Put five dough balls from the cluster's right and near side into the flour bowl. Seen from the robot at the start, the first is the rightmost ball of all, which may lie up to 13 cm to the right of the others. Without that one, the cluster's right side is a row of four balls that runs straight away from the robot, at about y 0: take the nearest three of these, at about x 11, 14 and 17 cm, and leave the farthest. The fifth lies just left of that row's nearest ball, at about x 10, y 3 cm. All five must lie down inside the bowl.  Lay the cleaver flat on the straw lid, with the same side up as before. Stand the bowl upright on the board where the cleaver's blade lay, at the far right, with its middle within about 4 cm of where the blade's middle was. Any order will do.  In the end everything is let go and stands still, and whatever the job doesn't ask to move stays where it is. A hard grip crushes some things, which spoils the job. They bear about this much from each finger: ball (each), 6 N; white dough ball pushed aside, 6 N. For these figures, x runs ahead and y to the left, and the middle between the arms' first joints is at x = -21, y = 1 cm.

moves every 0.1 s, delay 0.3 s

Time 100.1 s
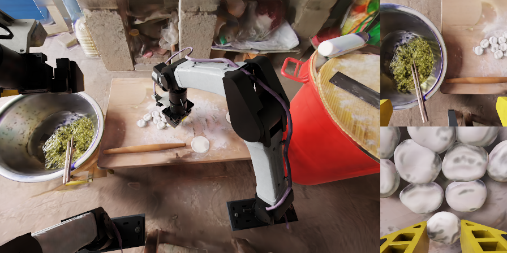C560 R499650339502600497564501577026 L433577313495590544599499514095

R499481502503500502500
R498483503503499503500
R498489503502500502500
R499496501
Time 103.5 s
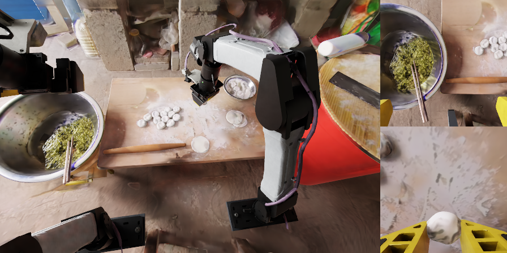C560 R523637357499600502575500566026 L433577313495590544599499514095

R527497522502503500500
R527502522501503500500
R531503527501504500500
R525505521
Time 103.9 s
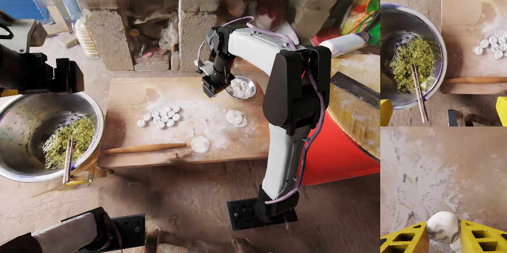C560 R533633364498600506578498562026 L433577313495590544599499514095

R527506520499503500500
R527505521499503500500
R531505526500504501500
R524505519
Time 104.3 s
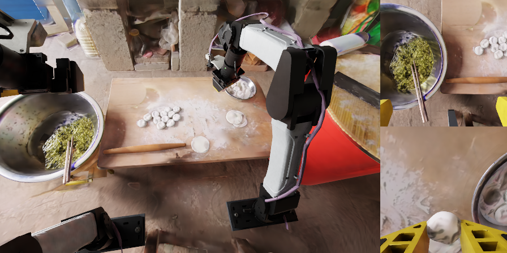C560 R542633371498600509582496558026 L433577313495590544599499514095

R527506518499503501500
R527506520499503501500
R531506525500504501500
R522507518499503501500
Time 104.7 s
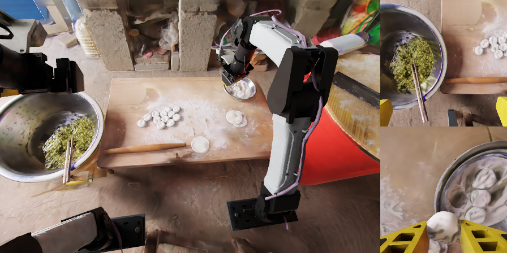C560 R552632379499599511585495553026 L433577313495590544599499514095

R521515513498502501500
R516520510498501502500
R515523511
R511521511499500502500
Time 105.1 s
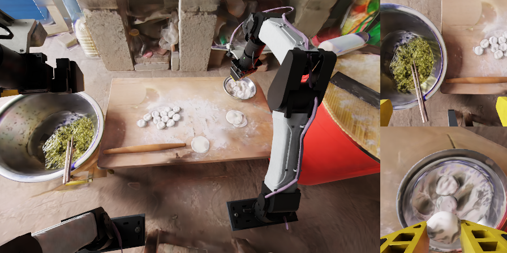C560 R561632386499599514587494548026 L433577313495590544599499514095

R508519511
R505517509
R502516509
R501517508
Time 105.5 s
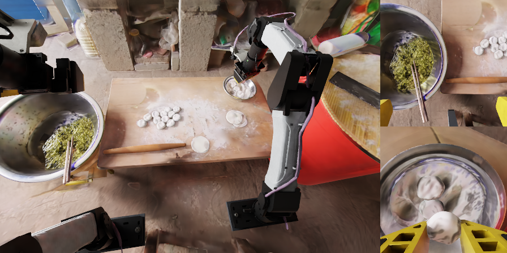C560 R565637388499599511588495547026 L433577313495590544599499514095

R502519506
R503520505
R503521504
R502521503
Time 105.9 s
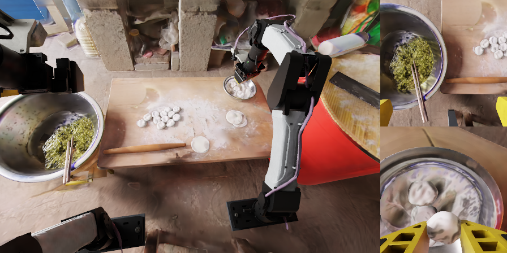C560 R566639390499599512588495547026 L433577313495590544599499514095

R501519501
R500516500
R500514500
R500513500
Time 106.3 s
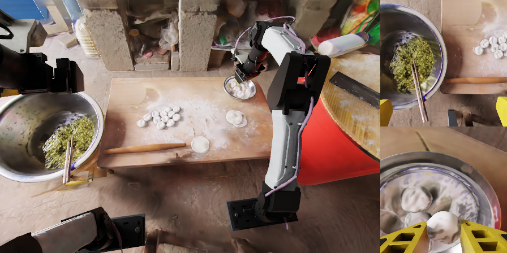C560 R567641391499599513588494547026 L433577313495590544599499514095

R500513500
R500512500
R500509500
R500504500
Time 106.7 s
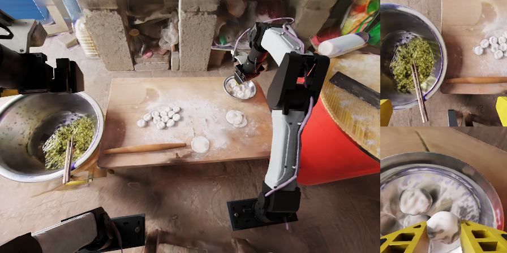C560 R567642391499599513588495548026 L433577313495590544599499514095

hold
R500498501
R500498500
R500498500
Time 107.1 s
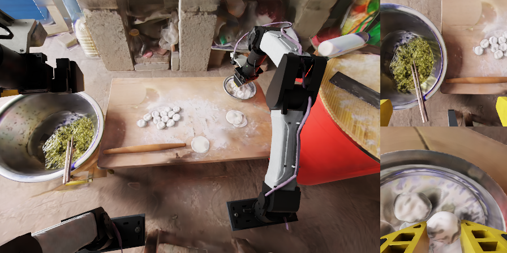C560 R567645391498599511588497548026 L433577313495590544599499514095

R500498500
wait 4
R500498500
R500498500
R500498500
R500498500
R500498500
R500498500
R500497501
R500497501
R500497501501501500507
R500497502501501500507
R500497502
R500497501
R500497501
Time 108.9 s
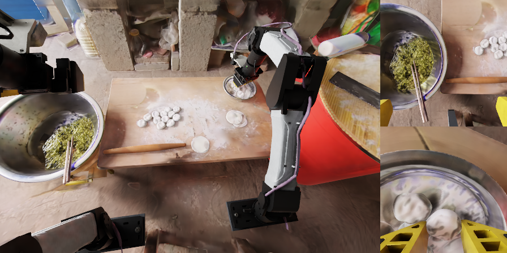C560 R567646391498599511588497548030 L433577313495590544599499514095

R500497502
R500480502
R500462501
R489460493500495499500
R477473479496489499500
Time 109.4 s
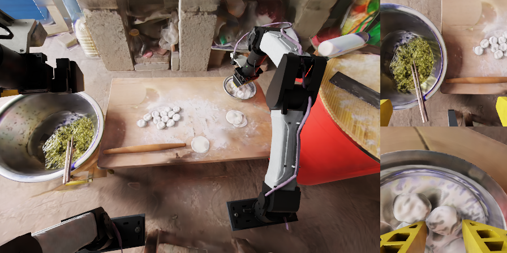C560 R567645391498599511588497548032 L433577313495590544599499514095

R475492470492488498500
R467498468493484498500
R463498471496481498500
R466498475498481498500
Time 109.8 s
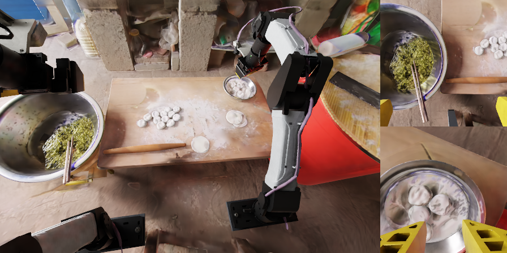C560 R566633391498599515587495550032 L433577313495590544599499514095

R465497479500480498506
R464499480501479498506
R468501481500481498500
R467502479500480498500
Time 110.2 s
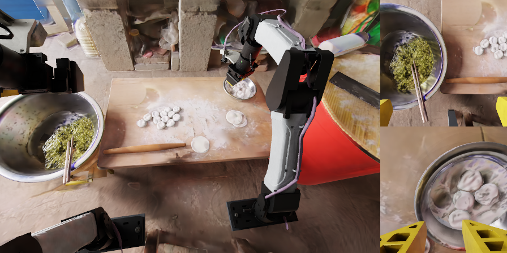C560 R554634381497600507577498564033 L433577313495590544599499514095

R467503479500478498500
R474502481499481498500
R471503481500480498500
R470504479499478498500
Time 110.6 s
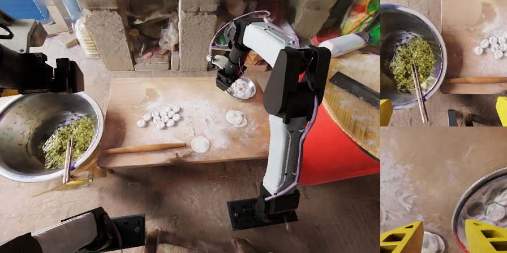C560 R543634374497600506564498577038 L433577313495590544599499514095

R476504481499482498500
R473504480499480497500
R471506479499478497500
R478504482499482497500
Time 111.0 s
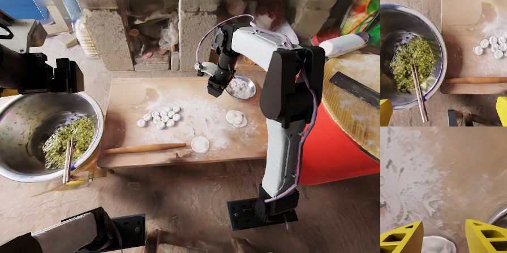C560 R534636368497600503548499588038 L433577313495590544599499514095

R474505479499480498500
R473506478499478498500
R480505481499482498500
R475506479499482498500
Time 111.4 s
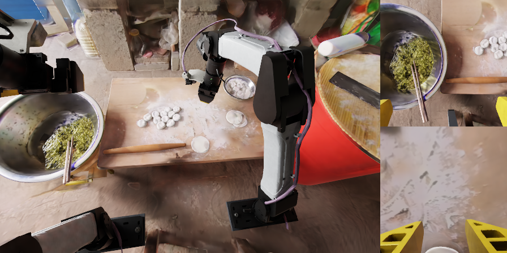C560 R524638362498600501531500595038 L433577313495590544599499514095

R474507478499484498500
R473508477499485498500
R478506480499487498500
R483506483499491498500
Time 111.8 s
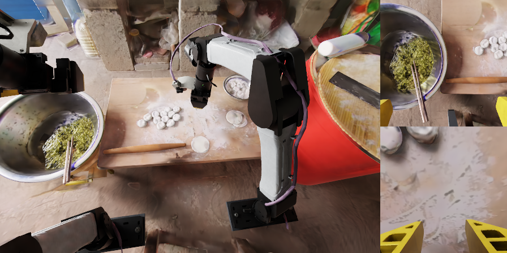C560 R516640356498600500514501599038 L433577313495590544599499514095

R488507486499494498500
R490508487499496498500
R490508487499497498500
R492507488499498498500
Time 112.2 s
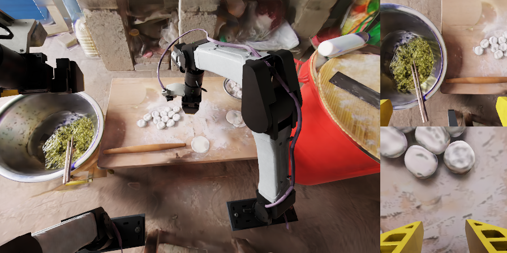C560 R508642351499600499503501600038 L433577313495590544599499514095

R494507489
R495508490499499497500
R495508490499499497500
R494508489499499497500
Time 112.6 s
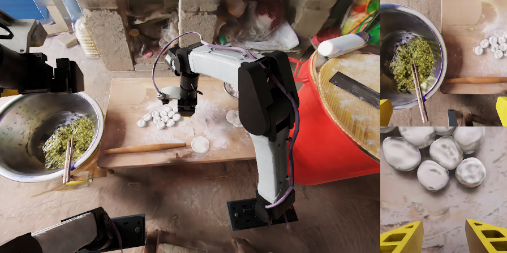C560 R505643349498600499500501600038 L433577313495590544599499514095

R497508490498499497500
R500508492498499497500
R502508494498500497500
R503508494498500497500
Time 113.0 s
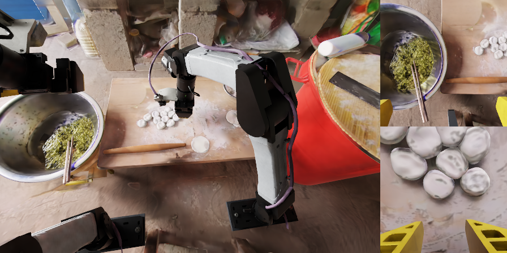C560 R502643347498600500499500600038 L433577313495590544599499514095

R503508494498500497500
R503508494498500497500
R502507494498499498500
R501506496
R501505497
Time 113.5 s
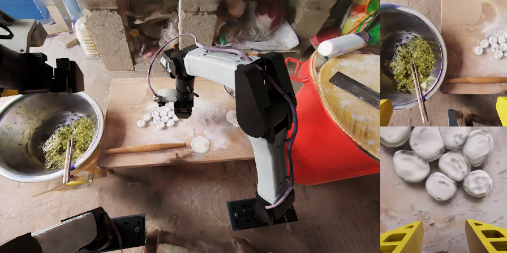C560 R502643347499600500499500600038 L433577313495590544599499514095

R501503499
R501503499
R500503499
R500503500
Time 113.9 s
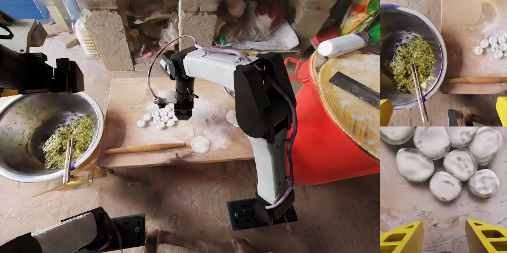C560 R502644346500600499499501600038 L433577313495590544599499514095

R500502500
R500502500
hold
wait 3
R498510500
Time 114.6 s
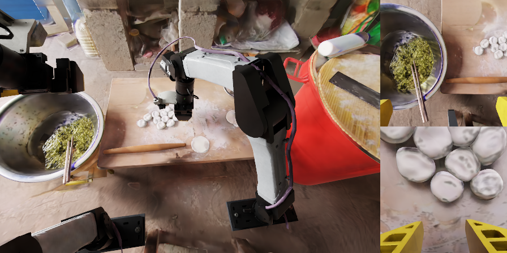C560 R503645346501600498499502600038 L433577313495590544599499514095

R497518500
R497520499
R497519499
R496514501
R493509502
R491506502
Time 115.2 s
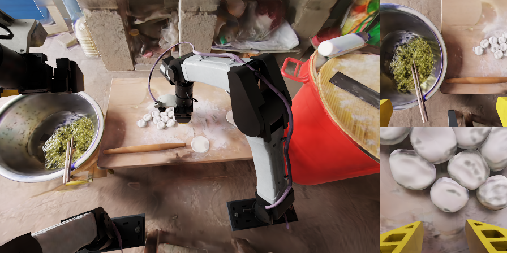C560 R502650345501600498499502600038 L433577313495590544599499514095

R489504501
R490501501
R489501502
R489502501
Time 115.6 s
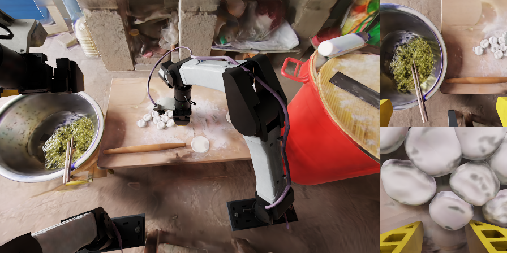C560 R501653345501600498498502600038 L433577313495590544599499514095

R488503501
R491503501
R493503500
R495503500
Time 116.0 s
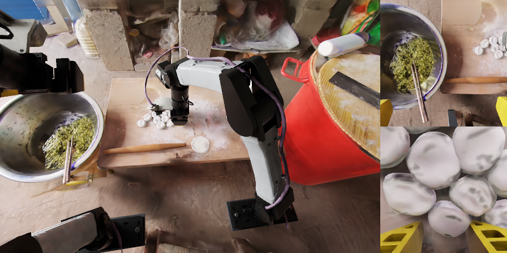C560 R499653345501600499497501600038 L433577313495590544599499514095

R495503500
R495503500
R495503500
R496503500
R496503500
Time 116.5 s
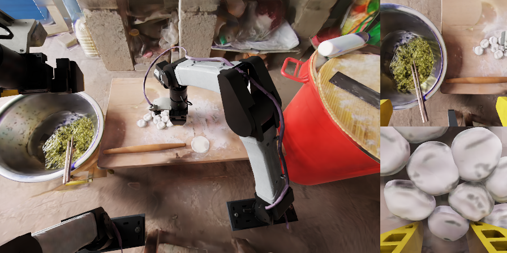C560 R498653345502600499497501600038 L433577313495590544599499514095

R497503500
R497503500499500501488
R498502499499500501488
R499502499499500500493
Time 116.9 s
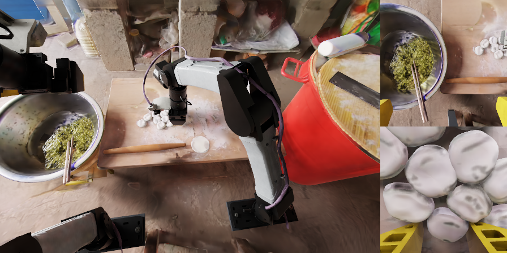C560 R498653346502600499499501600038 L433577313495590544599499514095

R501502498
R501502498
R501502498
R501495498
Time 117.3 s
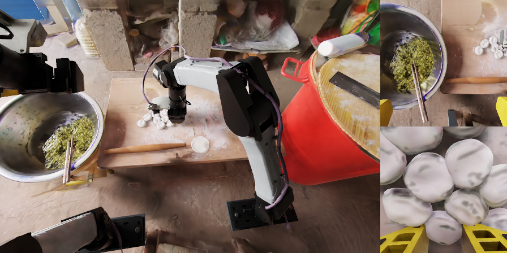C560 R497653346500600499499501600026 L433577313495590544599499514095

R501488498
R501478498
R502467498
R503468498
R505474498
R506480498
R506481499
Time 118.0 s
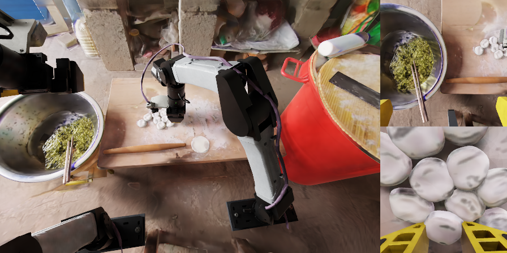C560 R495651346500600498498502600026 L433577313495590544599499514095

R505481500
R504481501
R503481502
R502482503503500501500
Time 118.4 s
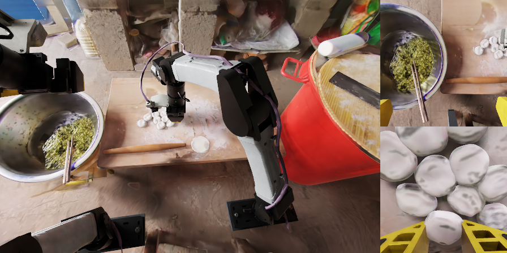C560 R496650345501600496498504600026 L433577313495590544599499514095

R501485504503500501500
R502490503
R502497503
R502502501
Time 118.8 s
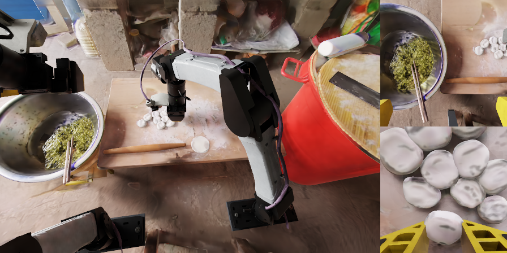C560 R496647345501600496498504600026 L433577313495590544599499514095

R501503500
R501503500
R501503500
R501503500
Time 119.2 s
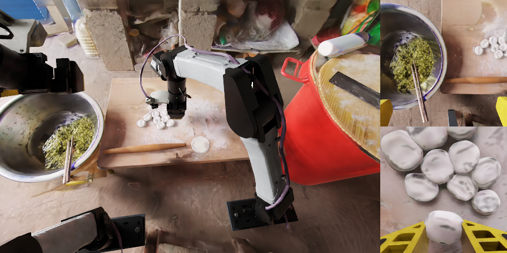C560 R496644345501600498498502600026 L433577313495590544599499514095

R500503500
R500503500
R500503500
R500503500
R500503499
R500503500
R500503500
R500503500
R500503499
R512496505500505500500
R525490512501510501500
R526489512501511501500
R531481516502514502500
R530474517503515502500
R532472517503516502500
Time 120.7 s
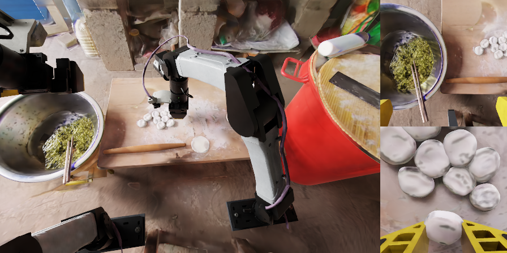C560 R500645347502600497502503600026 L433577313495590544599499514095

R537474517503518502500
R539476518502519502500
R536478516502518502500
R536481515502518502500
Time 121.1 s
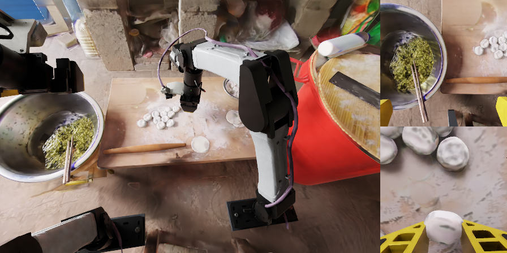C560 R510641353500600499517501599026 L433577313495590544599499514095

R535482516503518502500
R531482516503517502500
R533482518504518502500
R534483520504519503500
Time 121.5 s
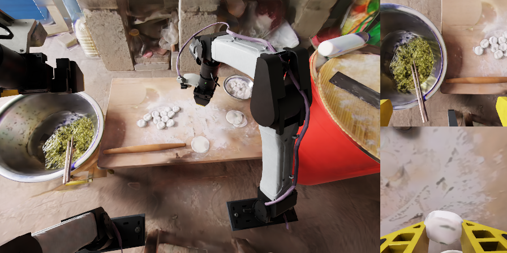C560 R523639359500600500535500594026 L433577313495590544599499514095

R531484519504517503500
R533486520504518503500
R533488520504518502500
R529490518503517502500
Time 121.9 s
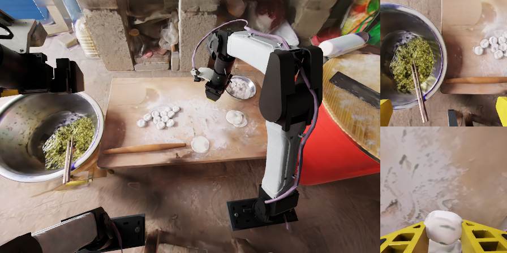C560 R535637365499600501551499586026 L433577313495590544599499514095

R532493519502518502500
R534497519501519502500
R532502516499517502500
R533504516499518502500
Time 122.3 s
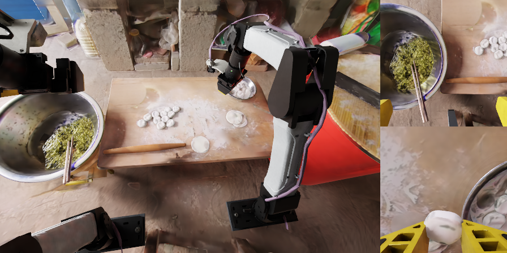C560 R546634371498600506565496576026 L433577313495590544599499514095

R534504517499518503500
R530503516500517503500
R526510514500515503500
R520515510499511502500
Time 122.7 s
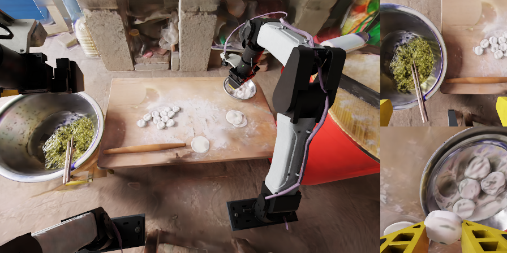C560 R558633377499600508577496563026 L433577313495590544599499514095

R514518509499509502500
R510516510500507502500
R507513509501505502500
R505511509502503502500
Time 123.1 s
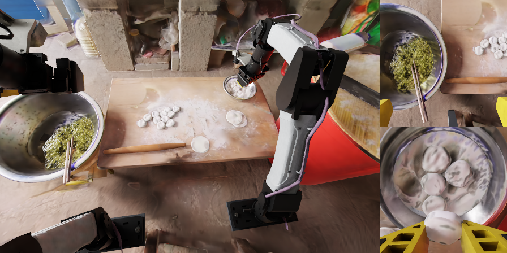C560 R567636381499600508585496552026 L433577313495590544599499514095

R504511509502503502500
R503513507501502502500
R502515505
R502516503
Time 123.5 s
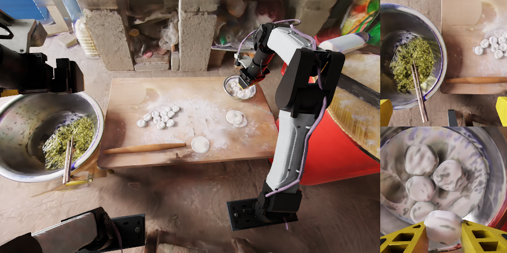C560 R570639382500600508587496549026 L433577313495590544599499514095

R502516503
R502514502
R501512501
R501511500
